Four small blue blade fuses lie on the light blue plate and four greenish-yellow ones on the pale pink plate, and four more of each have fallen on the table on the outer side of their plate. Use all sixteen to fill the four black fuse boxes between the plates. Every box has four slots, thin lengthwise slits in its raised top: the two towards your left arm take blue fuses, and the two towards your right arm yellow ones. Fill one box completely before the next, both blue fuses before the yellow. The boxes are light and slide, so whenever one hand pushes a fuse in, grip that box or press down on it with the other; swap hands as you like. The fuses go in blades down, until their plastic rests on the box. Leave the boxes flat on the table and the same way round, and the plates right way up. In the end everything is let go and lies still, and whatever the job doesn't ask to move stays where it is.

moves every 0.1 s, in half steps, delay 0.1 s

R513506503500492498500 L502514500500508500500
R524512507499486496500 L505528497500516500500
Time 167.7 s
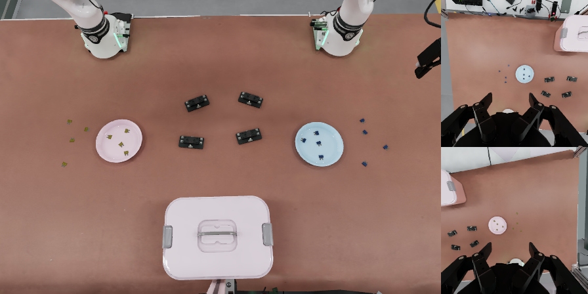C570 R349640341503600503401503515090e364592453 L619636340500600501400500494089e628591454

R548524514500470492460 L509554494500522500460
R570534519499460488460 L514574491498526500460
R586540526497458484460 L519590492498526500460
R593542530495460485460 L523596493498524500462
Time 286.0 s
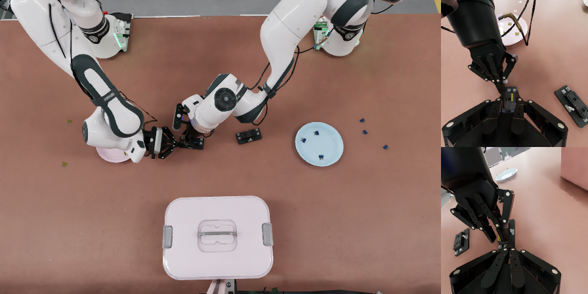C570 R458757347572568514489531406000e381620407 L460752353453588505511501599026e574641415

R468440513 L522426518500504500500
R457426520 L528434523500508500500
R456416522 L531438530498516500492
R458408524 L532438534496522501492
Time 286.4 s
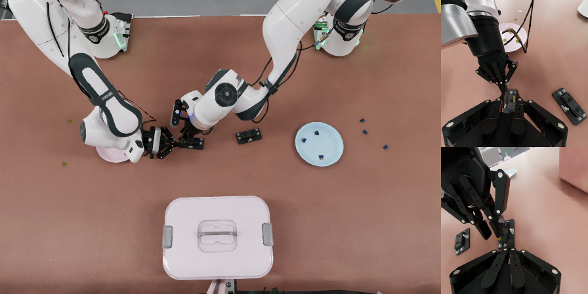C570 R456755346572568513489531405000e380618409 L459744352450587504514503599025e576637415

R448402522505504515535 L535434547492526502493
R435398521510510528535 L538430559491528504500
R415402521513514538534 L542434570490526502500
R400408520509516541520 L545438574490524502500
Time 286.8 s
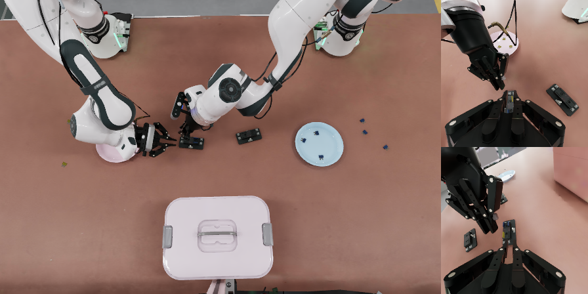C570 R450747346567573513483533407028e378612415 L460738357448585507526509596018e580632415

R399420523506514538507 L547448572492520502500
R393436524504516536500 L548456569492518502500
R386450523504516534500 L548460569492516502500
R382460522504516534500 L548464569494516501500
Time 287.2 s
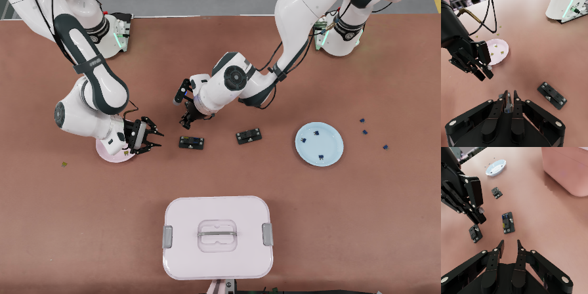C570 R437740345555583511471531410035e377605423 L462733364446584508536514592018e584625417

R380468523504518536500 L547466572495516503500
R380474523504518536500 L547466572493516504500
R384478522504520534500 L549466571493516504500
R388486523502520534500 L549470571493516504500
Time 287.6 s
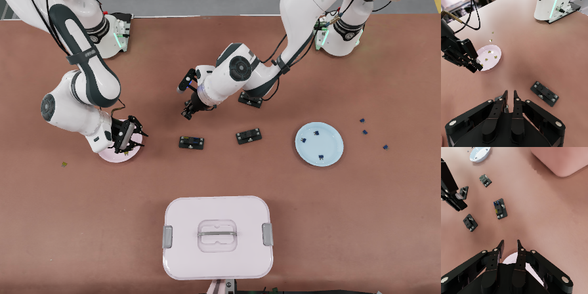C570 R422741345543590509459528413035e376603427 L464731372445583509544520588018e588621418

R388494523500520535500 L551470573493516504500
R394498522499520533500 L550472569493514504500
R407506523499522533500 L549476565493514504500
R421506522499522531500 L548480559492514502500
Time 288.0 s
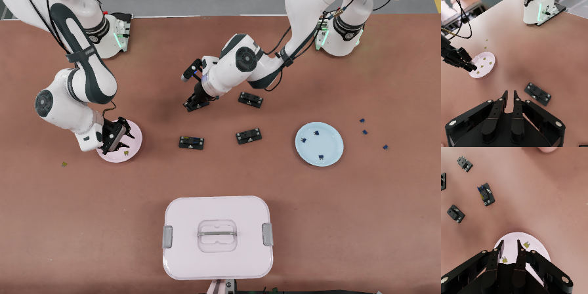C570 R408745346529596506447521418035e376602428 L466729379442581510550525583018e591617419

R437506520498520529500 L546482551494512501500
R453500517497516523500 L544484541496508501500
R462502515497514523500 L541486538496508501500
R468502511497514523500 L540488534494508501500
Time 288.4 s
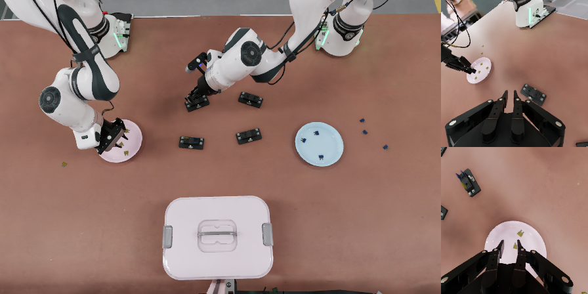C570 R401749347518598504439514422035e377602428 L467728384441580512555529578018e594616419

R469504509497514523500 L540488532494508499500
R473504508497514521500 L538490531496508499500
R475504508496514519500 L537490529496506499500
R477498507497512515500 L536488525
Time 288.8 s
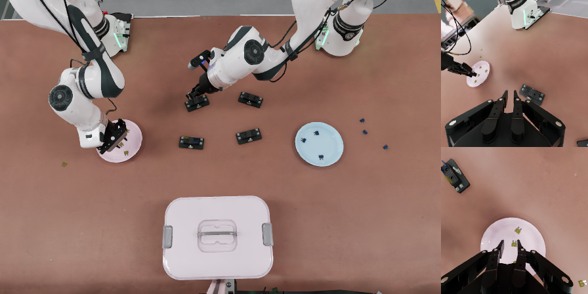C570 R400752347509600502434508425035e379603428 L468728386440579512558533574018e596615418

R477498505497512515500 L536490525494508499500
R477498505496512517500 L537490527492512502500
R478496503497510515500 L534492525492512502500
R480492504496508511500 L534494523496506499500
